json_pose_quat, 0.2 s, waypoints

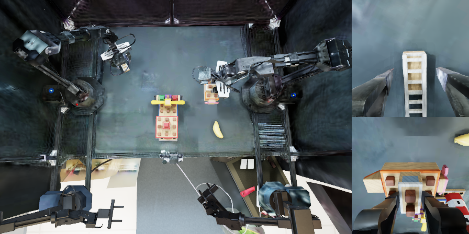R -17 -178 189, 1 27 -96, -100 3 0, 31. L 168 263 39, -31 -16 -94, -47 88 0, 54. Camera -310 -5 1035, 19 -1 -98, -1 -100 1
{"right": {"position": [-0.017, -0.178, 0.189], "rotation": [0.097, -0.691, 0.710, 0.094], "gripper": 0.031}, "left": {"position": [0.168, 0.263, 0.039], "rotation": [0.173, 0.238, -0.955, 0.042], "gripper": 0.054}}

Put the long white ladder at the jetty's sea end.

{"right": {"position": [-0.018, -0.170, 0.197], "rotation": [0.106, -0.689, 0.709, 0.111], "gripper": 0.019}, "left": {"position": [0.156, 0.264, 0.026], "rotation": [0.186, 0.236, -0.953, 0.034]}}
